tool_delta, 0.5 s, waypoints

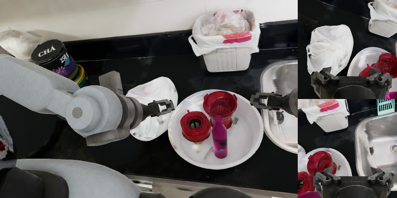R 191 548 393, -6 80 60, 94 24 -24, 102. L -116 544 430, 22 80 56, 97 -24 -4, 101. Camera 700, -19 73 66, 97 26 0

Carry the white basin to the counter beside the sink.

done
